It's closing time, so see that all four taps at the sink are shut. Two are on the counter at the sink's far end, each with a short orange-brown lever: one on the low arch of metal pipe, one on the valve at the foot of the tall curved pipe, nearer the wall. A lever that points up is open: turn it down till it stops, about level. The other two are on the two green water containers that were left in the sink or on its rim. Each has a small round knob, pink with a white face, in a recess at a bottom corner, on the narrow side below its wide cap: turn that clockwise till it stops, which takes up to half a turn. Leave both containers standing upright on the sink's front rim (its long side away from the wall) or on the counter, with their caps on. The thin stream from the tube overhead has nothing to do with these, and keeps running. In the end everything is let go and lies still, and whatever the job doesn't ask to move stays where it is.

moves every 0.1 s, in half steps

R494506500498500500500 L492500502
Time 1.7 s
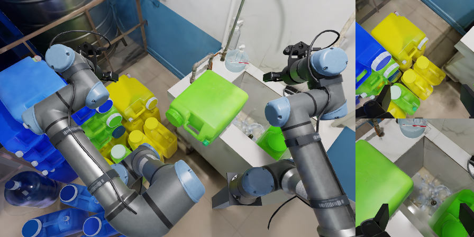C562 R600666385502587550600499498087 L419670389504589546600497497087

R488512501496498498500 L484500503500496500500
R474530500490496495491 L464498506498492498500
R464542500486494493491 L449496509498488498500
R444560497479492489487 L421494509496484498500
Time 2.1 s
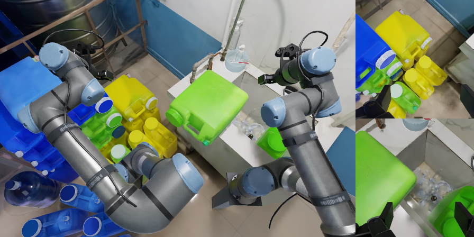C562 R595672385503590544600496501078 L412670390503589545600496502087

R434568494477490487495 L409496511498480498500
R417584487473486478491 L387494505496476496500
R411592479472484472495 L382496501496474496500
R404594468474480460491 L374498495496474494500
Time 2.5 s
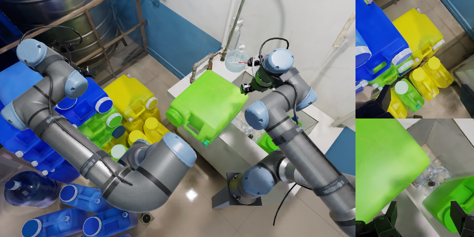C562 R580687382514595529598483511069 L393670390499590543598493517087

R404592460477478455500 L376500491496474496500
R404582454485472447500 L375500483498476496500
R409574451491468443500 L377500479498476496500
R413556451503460440500 L385502473498478496500
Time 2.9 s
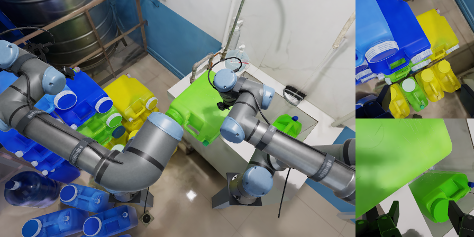C562 R563701374540588526583453531064 L370671387495591541594490533087

R415546451511458441500 L395502472498478496500
R412526455523452443500 L415502473498482496500
R410516457529448446500 L429502476498486496500
R402500458537442452500 L453500483500492498500
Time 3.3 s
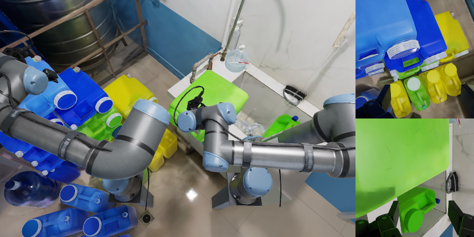C562 R549706367555568548554427542064 L357672383494592539590488542087

R396494456541440456500 L469500488500494500500
R391496454542444466500 L486498495
R389504451540448472500 L494498500
R395522454537458480500 L496498500
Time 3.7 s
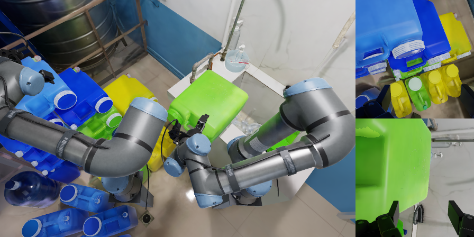C562 R526706357543536583517407531064 L353672381493592539589488544087

R399536454535464482500 L496498500
R412564463531478486500 L498496500
R422582469527484490500
R441608485523494491500
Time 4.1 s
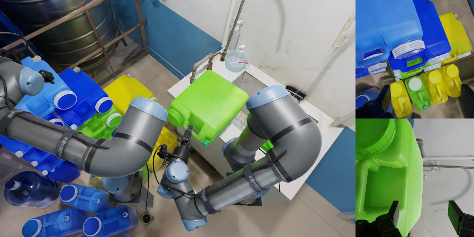C562 R511718351532515594505401514064 L353672381493592539589488544087

R454620493520498493500
R474618504516502493500
R483606509514500495500
R493582510510500497500
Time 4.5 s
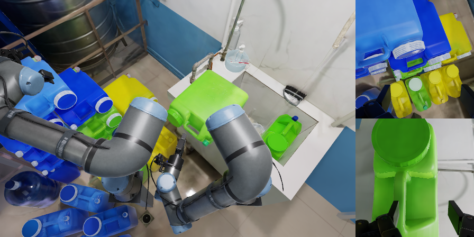C562 R505739351532504595501400504064 L353672381493592539589488544087

R499570510508500496500
R504546506506500498500
R504534506
R502514502
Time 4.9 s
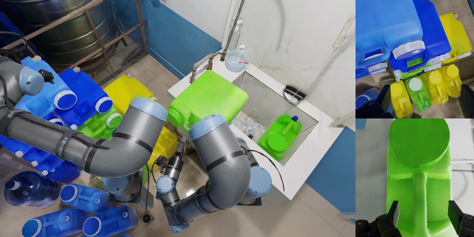C562 R506747352532501595501400500064 L353672381493592539589488544087

R500506502
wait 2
R502500508
R505500518
R512500541502502498500
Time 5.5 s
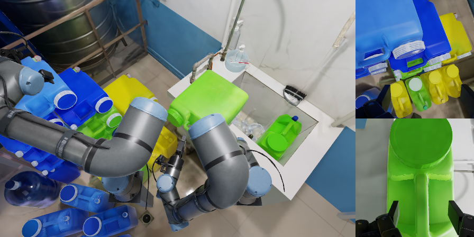C562 R506747355532500595500400500064 L353672381493592539589488544087

R515500555
R518500563500500498490
R519500559500500500490
R517500549500500500484
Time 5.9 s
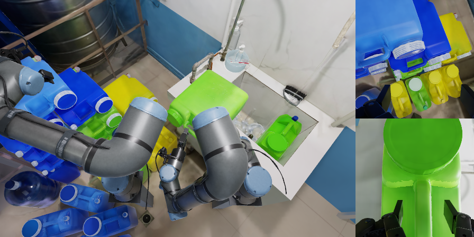C562 R509747365532500595500400500054 L353672381493592539589488544087

R514500541500500500493
R508500527500500500494
R505500518
R502500506
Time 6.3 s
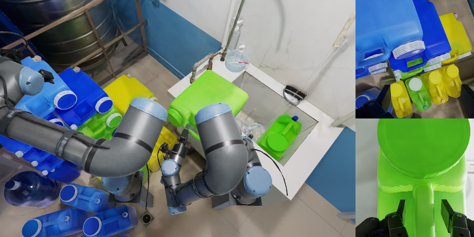C562 R511747370533500594500400500048 L353672381493592539589488544087

hold
R500500500500500500460
R500500500500500500460
R500500500500500500460
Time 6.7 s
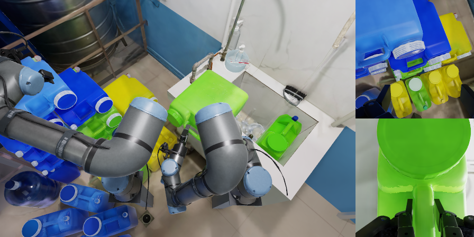C562 R511747370533500594500400500029 L353672381493592539589488544087

R500500500500500500471
R500500500500500500476
R500500500500500500476
R502492500498500502476
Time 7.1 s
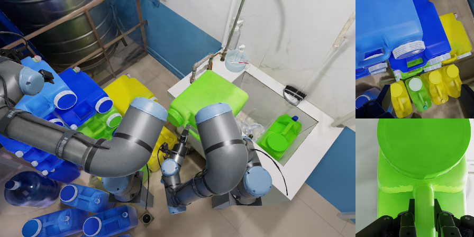C562 R511747370533500594500400500023 L353672381493592539589488544087

R504484502496500504490
R508462506490500507490
R509448511487500511490
R517422517481500519490
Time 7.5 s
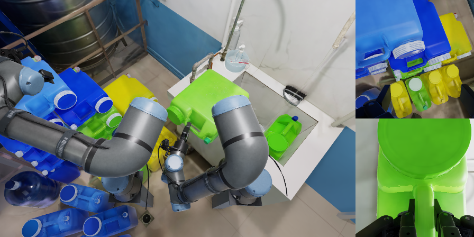C562 R512740372533507594505400506023 L353672381493592539589488544087

R523408521477500523490
R530392530470500526490
R534390534470500528490 L502502500
R542388538468500530490 L516502507
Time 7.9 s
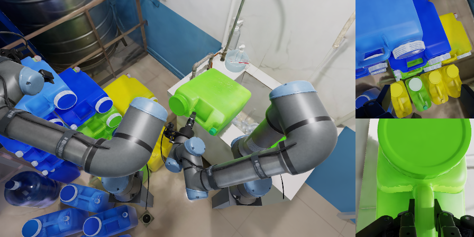C562 R518721377530529591522405524024 L353671382492592539589488544087

R548388541468500530490 L527504512502502500500
R555392545466498530490 L553508521504504500500
R557396549468500530490 L569510526506504500500
R563402556466500532490 L598512538508506500500
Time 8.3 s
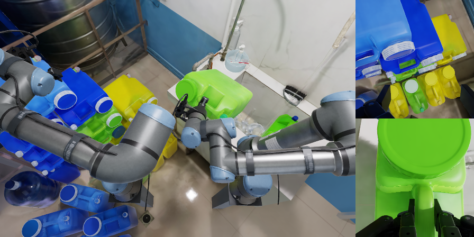C562 R528702385522553582539418542024 L363672386493591542590488542087

R567406558466500532490 L612514545510506501500
R577414561466498532490 L627514551510508501500
R579418561468500532490 L631514554510508501500
R587424561468500530490 L635514554510510501500
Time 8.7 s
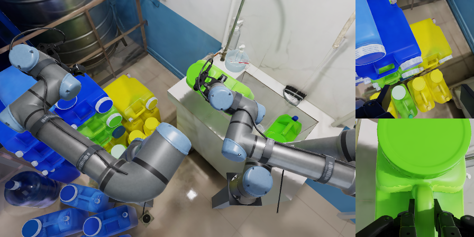C562 R542687396509573568554439558024 L385673395494588548592486537087

R589426559468500530490 L633516552512510501500
R599434558468498530490 L635516552512508501500
R601438554468496530490 L635516552510508503500
R605448554470492528490 L635518548510508503500
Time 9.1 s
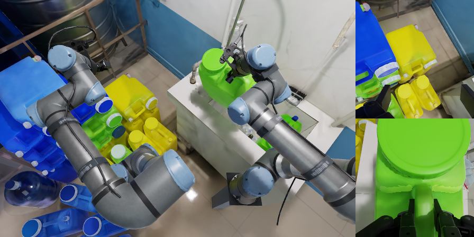C562 R560676406493586551562464570024 L410675405496584555594485530087

R607452554470488526490 L636520544510510503500
R607464556470484526490 L636524538512510501500
R605468554469480524490 L638524534512510501500
R596478544473470520490 L639528526514512501500
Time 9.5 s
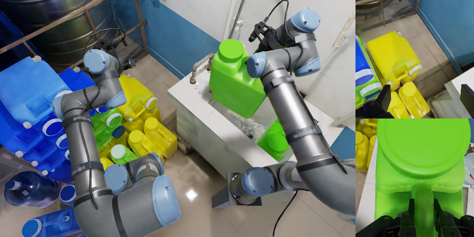C562 R579670416474591531557488581024 L435678412498579562596484523087

R588480533477462515490 L639532520514512503500
R574486510485448509490 L639534516516512503500
R564486496492440506490 L641534514514512503500
R555490479498430504490 L642534512514512503500
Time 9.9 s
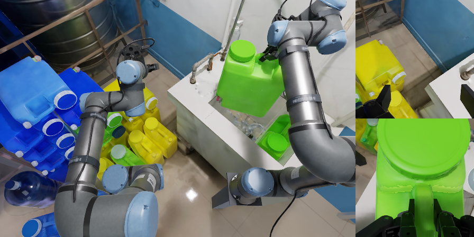C562 R592668418463592513533499595024 L458682415502573569598484515087

R552490475500428502490 L642534512514512503500
R546494473500426500490 L642536512516512503500
R546494473500426500490 L642536512516514503500
R544496474500426500490 L632534512514512503500
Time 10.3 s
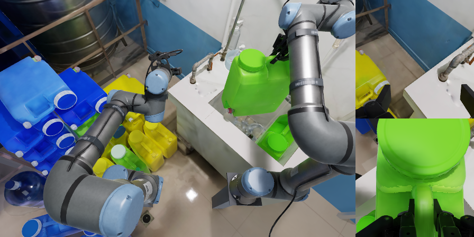C562 R602666412461592492481500598023 L487688418507565576599485504087

R544496474502428500490 L622530511512510503500
R537498480502436500490 L600520510510508503500
R533498482500446500490 L582516509510508503500
R521498489500462500490 L554510505506506500500
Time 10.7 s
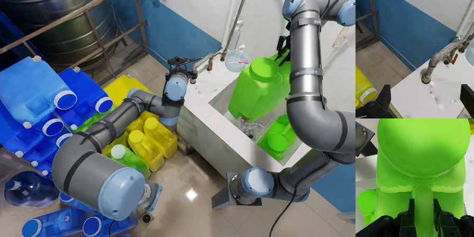C562 R608666408467592478445500583023 L505692419510560580599487498087

R515498491500474500490 L538508504
R506498496502488500490 L516502503
L506502502
hold
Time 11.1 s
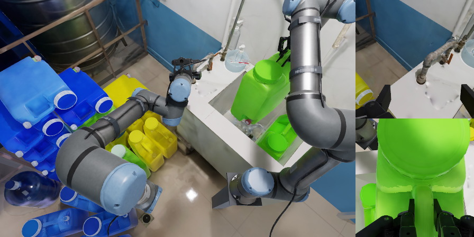C562 R610666407469592475438500578023 L508692420511559580599486497087

hold
hold
L508506506502502500500
L515512511504502502500
L533526526508504502500
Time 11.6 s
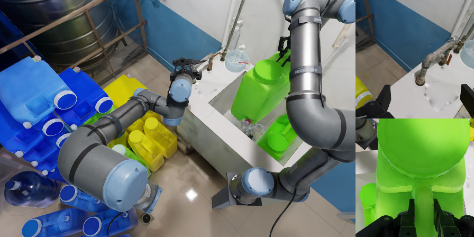C562 R610666407469592476438500578023 L510694421511558581599487496087

L544534535510506503500
L563550552512510503500
L575558560514512503500
L586566571516514503500
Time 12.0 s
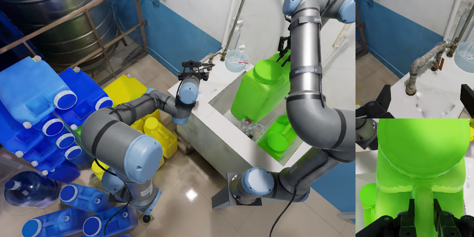C562 R610666407469592476438500578023 L519701429515553584599489490087

L586568571518514503500
L588570571518514503500
L588570571518514503500
L588570571516514503500
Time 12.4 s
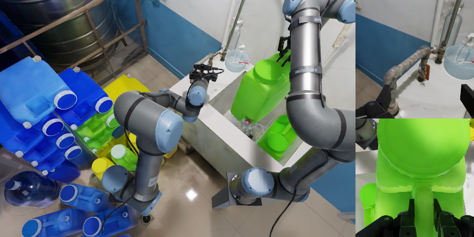C562 R610666407469592476438500578023 L537715444522542588597493479087

L586570571516512505500
L576570571514512503500
L568568570514510503500
L552566569512510503500
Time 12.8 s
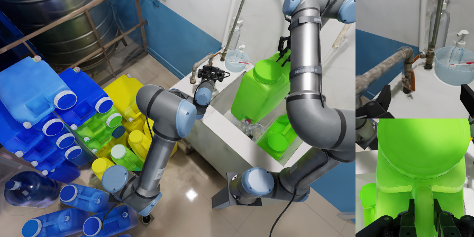C562 R610666407469592476438500578023 L551727457528534590596497471087

L542562569512508503500
L529554558508506502500
L521544549506504500500
L512530533
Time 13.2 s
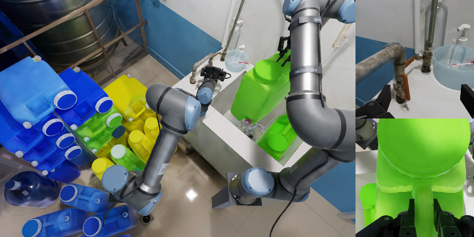C562 R610666407469592476438500578023 L556736467531530590595499468087

L509522523502502500500
L504510508
L502504504
hold
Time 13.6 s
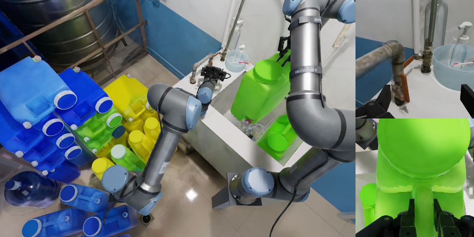C562 R610666407469592476438500578023 L557738469531529590594500467087

hold
L502504506
L505504514
L510510531
L516514543
L517518551
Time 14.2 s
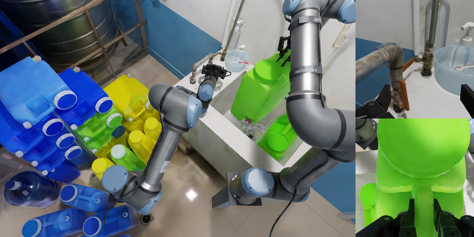C562 R610666407469592476438500578023 L559739475531529590594500467087

L517518551
L515516545
L514516539
L510512527
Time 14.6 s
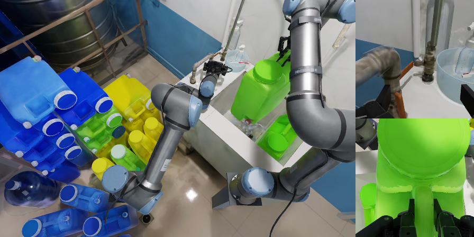C562 R610666407469592476438500578023 L561742483531529590594500467087

L507508518
L506506504
L508504498498502502500
L515504485494502502500
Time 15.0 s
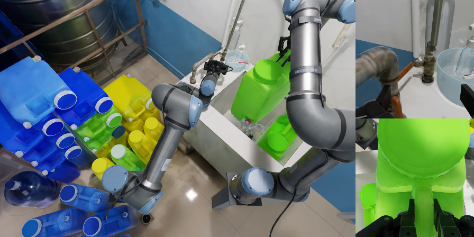C562 R610666407469592476438500578023 L563743484532530590594500467087

L521504475492504504500
L524506465488504503500
L526512459486506505500
L527520455484508505500
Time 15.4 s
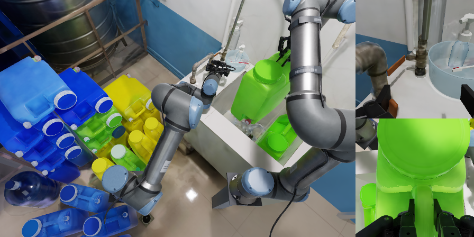C562 R610666407469592476438500578023 L566743479533537587594500465088

L525526455486508505500
L520530463488506505500
L516532469488504505500
L511530477490504503500
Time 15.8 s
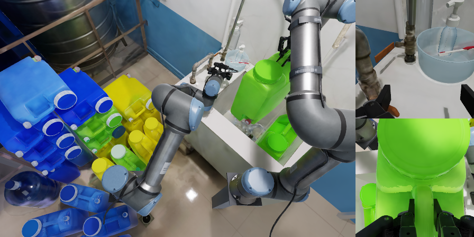C562 R610666407469592476438500578023 L569748474534544583592500462087

L507528482492504504500
L505520488
L503518490
L500514492
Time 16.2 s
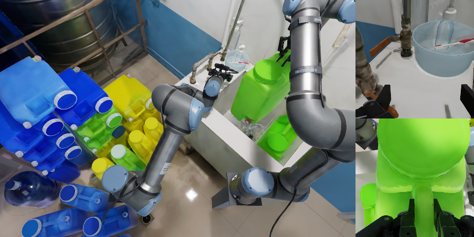C562 R610666407469592476438500578023 L570750472535546582592500460087

L500512494
L498510496
L498510496
L498510496
L498510496
L498510496
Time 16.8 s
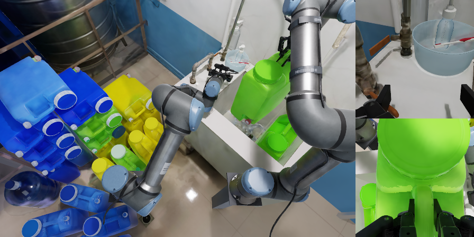C562 R610666407469592476438500578023 L570750472535546582592500460087

L500508496
L500506498
L500504498
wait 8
L498494498
L498488494
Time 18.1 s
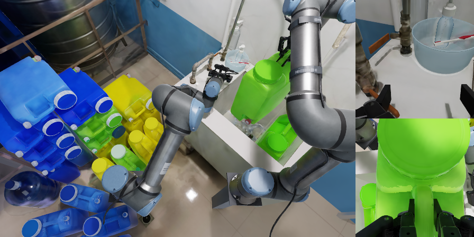C562 R610666407469592476438500578023 L570751471535547581592500460087

L493472484498500498492
L489456475498500496492
L479438453497500490480
L470432438495500484487
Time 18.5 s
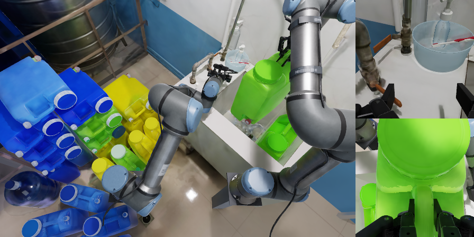C562 R610666407469592476438500578023 L567745465536548580592496461074

L459434411490500473477
L454438399488500467487
L449442385484500463480
L445442383484498461489
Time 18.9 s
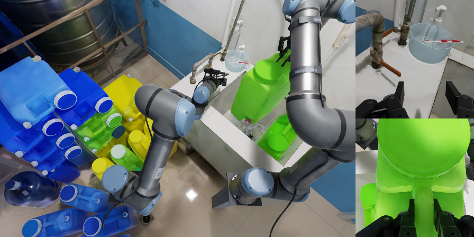C562 R610666407469592476438500578023 L558735446546547576589474462052

L449452377481498455491
L453462373481498451500
L466478370477500445500
L472488368475500440500
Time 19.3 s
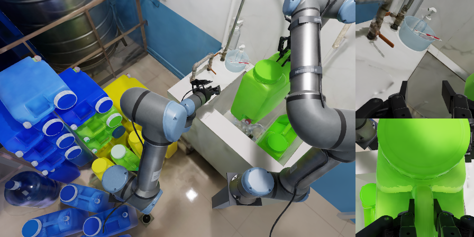C562 R610666407469592476438500578023 L550730422559540570576443469046

L486506367472500436500
L492514365472498432500
L512526370472498434500
L527526373472498438500
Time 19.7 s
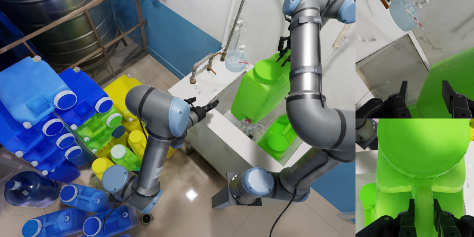C562 R610666407469592476438500578023 L550734398572525565545412484046

L553528383475500444500
L567528388477500449500
L582530397481500453500
L588526403481498455500
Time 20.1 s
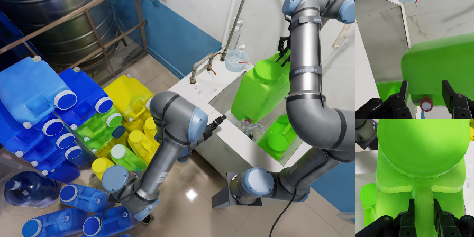C562 R610666407469592476438500578023 L562740377578511562515401498046

L579522418484498461500
L566516430488500467500
L545508455493500478500
L532504470495500484500
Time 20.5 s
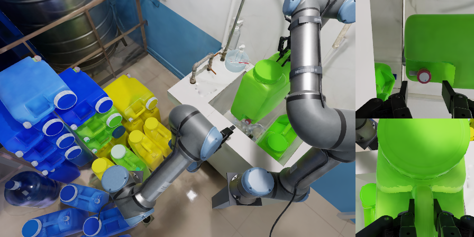C562 R610666407469592476438500578023 L573744365578502562497400507046

L515498489498500492500
L508496496
L502492502
L502492502
L502492502
L502492502
L502492502
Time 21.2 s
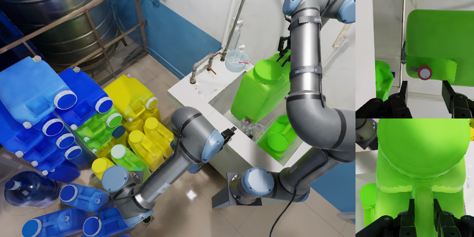C562 R610666407469592476438500578023 L574744364579501562495400508046

L502494502
L502496502
hold
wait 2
L512498507
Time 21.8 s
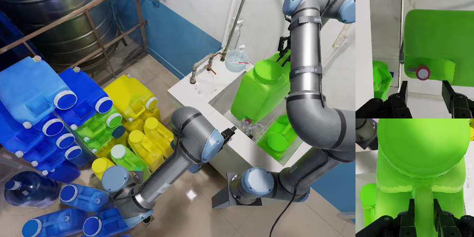C562 R610666407469592476438500578023 L575744364579500562495400507046

L523498513
L551496527
L570496538
L576494542
